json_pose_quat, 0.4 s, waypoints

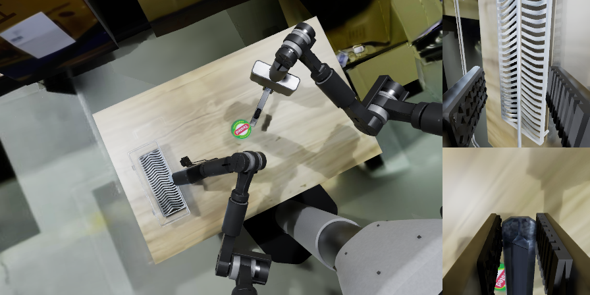R 566 -149 101, 0 1 -100, -90 -44 0, 21. L 532 282 94, 34 63 -70, -18 -69 -70, 39. Camera 446 165 1169, 6 -6 -100, -64 -77 0
{"right": {"position": [0.566, -0.149, 0.101], "rotation": [0.004, -0.848, 0.529, 0.004], "gripper": 0.021}, "left": {"position": [0.532, 0.282, 0.094], "rotation": [0.366, -0.910, 0.150, -0.126], "gripper": 0.039}}

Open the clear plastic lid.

{"right": {"position": [0.568, -0.172, 0.104], "rotation": [0.001, -0.856, 0.517, -0.001], "gripper": 0.000}, "left": {"position": [0.537, 0.299, 0.084], "rotation": [0.366, -0.910, 0.144, -0.128], "gripper": 0.038}}
